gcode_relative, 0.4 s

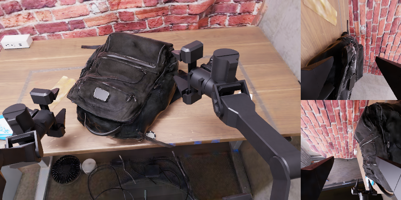R 394 -141 289, 85 50 -20, -18 -9 -98, 85. L 413 253 154, 94 -26 -20, 20 -3 98, 86. Camera -120 -25 739, 65 -4 -76, -9 -100 -2

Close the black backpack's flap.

M2
